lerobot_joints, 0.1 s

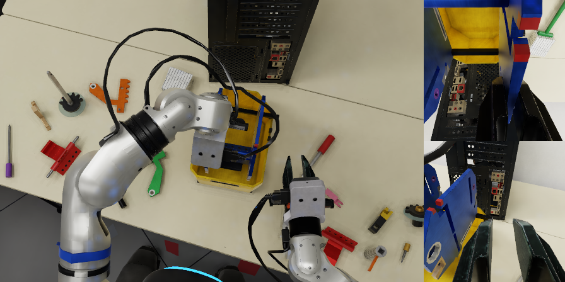R joints -69 -92 79 -47 85 -11 -44, 323 -102 219, 93 32 -17, 34 -94 10, 18. L joints -124 35 -103 40 -2 -46 -67, 376 55 207, 41 6 -91, -12 99 1, 6. Camera 81 -28 942, 31 10 -95, 30 -96 0
{"right_j1.pos": -69.0, "right_j2.pos": -92.3, "right_j3.pos": 78.6, "right_j4.pos": -46.7, "right_j5.pos": 84.5, "right_j6.pos": -10.7, "right_j7.pos": -43.6, "right_grip.pos": 23, "left_j1.pos": -124.1, "left_j2.pos": 34.9, "left_j3.pos": -102.8, "left_j4.pos": 40.4, "left_j5.pos": -1.6, "left_j6.pos": -46.1, "left_j7.pos": -66.9, "left_grip.pos": 7}

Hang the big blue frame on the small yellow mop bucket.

{"right_j1.pos": -62.0, "right_j2.pos": -93.5, "right_j3.pos": 82.2, "right_j4.pos": -36.4, "right_j5.pos": 70.0, "right_j6.pos": -20.1, "right_j7.pos": -27.6, "right_grip.pos": 23, "left_j1.pos": -125.0, "left_j2.pos": 37.5, "left_j3.pos": -103.1, "left_j4.pos": 32.6, "left_j5.pos": -1.2, "left_j6.pos": -41.5, "left_j7.pos": -66.9, "left_grip.pos": 0}
